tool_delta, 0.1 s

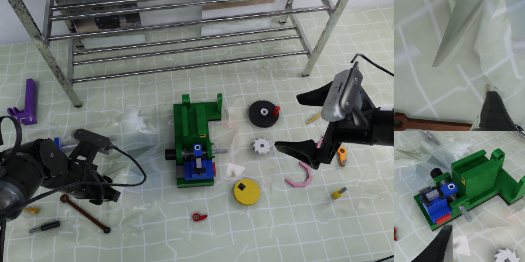R 173 460 269, -71 58 40, 47 -3 88, 100. L -199 617 194, 18 98 11, 91 -13 -39, 35. Camera 676, 0 88 48, 100 0 0

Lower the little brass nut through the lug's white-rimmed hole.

R500500500500500500500 L476474488513488542499
